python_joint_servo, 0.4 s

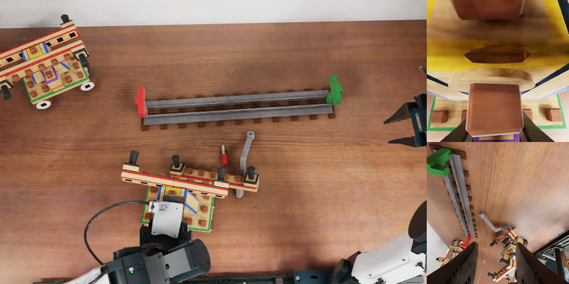R joints -32 104 101 -95 -27 45, 297 -342 229, 13 46 -88, -97 -14 -21, 39. L joints -73 47 23 -44 -38 -56, 149 119 110, 68 -11 -73, -15 -99 1, 31. Camera 31 29 898, 35 0 -94, -3 -100 -1
right.servo_j([-0.554, 1.816, 1.764, -1.656, -0.470, 0.794])
right.gripper.move(0.039)
left.servo_j([-1.271, 0.818, 0.406, -0.764, -0.665, -0.981])
left.gripper.move(0.031)

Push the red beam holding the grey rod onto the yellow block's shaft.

left.servo_j([-1.265, 0.789, 0.368, -0.755, -0.697, -0.985])
left.gripper.move(0.000)
